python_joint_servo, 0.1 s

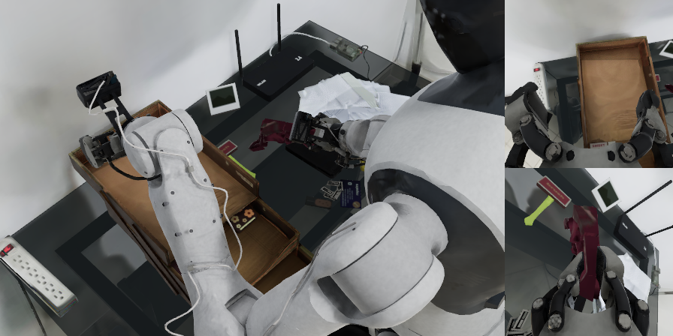R joints -88 -54 54 -115 -102 18 42, 434 -175 133, 89 6 -45, 34 -75 57, 16. L joints 54 -68 -82 -112 64 8 -80, 558 243 358, 79 -12 -60, -16 -99 -1, 120. Camera -110 595 1137, 42 -47 -78, -74 -67 0
right.servo_j([-1.543, -0.936, 0.945, -2.006, -1.783, 0.311, 0.735])
right.gripper.move(0.016)
left.servo_j([0.948, -1.191, -1.428, -1.948, 1.124, 0.142, -1.393])
left.gripper.move(0.120)

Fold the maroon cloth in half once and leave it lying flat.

right.servo_j([-1.543, -0.927, 0.955, -1.998, -1.770, 0.305, 0.724])
right.gripper.move(0.012)
